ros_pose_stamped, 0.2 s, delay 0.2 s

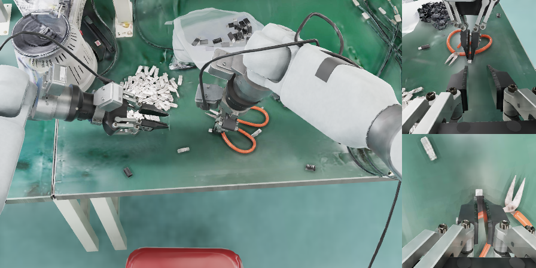R 629 -30 11, 7 25 -97, 97 -24 1, 10. L 620 76 78, 0 -89 -45, -100 0 0, 20. Camera 86 31 1068, 45 -2 -89, -5 -100 0
right_pose: {position: {x: 0.6289, y: -0.0302, z: 0.0110}, orientation: {x: -0.781, y: -0.610, z: -0.105, w: 0.078}}
right_gripper: {position: 0.0100}
left_pose: {position: {x: 0.6203, y: 0.0763, z: 0.0780}, orientation: {x: 0.602, y: -0.603, z: 0.371, w: 0.369}}
left_gripper: {position: 0.0204}

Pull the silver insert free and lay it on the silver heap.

right_pose: {position: {x: 0.6263, y: -0.0184, z: 0.0358}, orientation: {x: -0.755, y: -0.629, z: -0.140, w: 0.123}}
right_gripper: {position: 0.0000}
left_pose: {position: {x: 0.6204, y: 0.0657, z: 0.0773}, orientation: {x: 0.603, y: -0.603, z: 0.370, w: 0.369}}
left_gripper: {position: 0.0198}
